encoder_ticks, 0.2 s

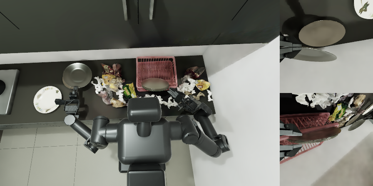R joints 40 -46 -10 -109 20 -37 8, 332 -239 152, 71 69 -15, 48 -31 82, 22. L joints 12 11 55 -99 101 50 22, 389 551 123, 93 9 -36, 37 -17 91, 2. Camera -28 18 1238, 30 -1 -95, -3 -100 0
2500,1528,1939,810,2277,1627,2136,22,2188,2171,2670,926,3192,2619,2298,2

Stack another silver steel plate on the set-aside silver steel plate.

2500,1528,1939,810,2277,1627,2136,22,2131,2253,2662,1111,3249,2598,2318,0
